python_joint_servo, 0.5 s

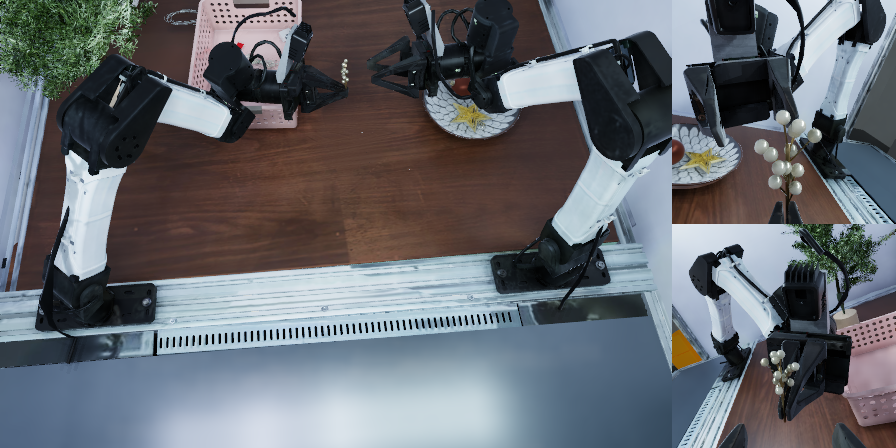R joints 21 101 47 51 -72 19, 305 -113 206, -5 100 -1, 92 4 -38, 46. L joints -41 132 73 77 64 -34, 291 -50 178, -27 -95 12, -90 30 31, 2. Camera -231 -8 843, 39 -2 -92, -8 -100 -1
right.servo_j([0.361, 1.768, 0.816, 0.883, -1.255, 0.331])
right.gripper.move(0.046)
left.servo_j([-0.709, 2.305, 1.268, 1.340, 1.122, -0.594])
left.gripper.move(0.002)

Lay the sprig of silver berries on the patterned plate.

right.servo_j([0.360, 1.765, 0.821, 0.902, -1.252, 0.339])
right.gripper.move(0.045)
left.servo_j([-0.710, 2.302, 1.266, 1.341, 1.109, -0.595])
left.gripper.move(0.000)
